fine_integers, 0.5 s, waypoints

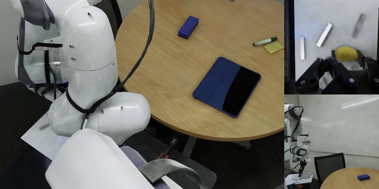R 80 279 26, -28 -11 -95, 0 99 -12, 50. Camera -333 -362 1120, 48 34 -81, 57 -82 0
8029,27862,2603,-262,-28559,1672,5026

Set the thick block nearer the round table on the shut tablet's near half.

8152,27839,2945,-258,-28558,1669,6777
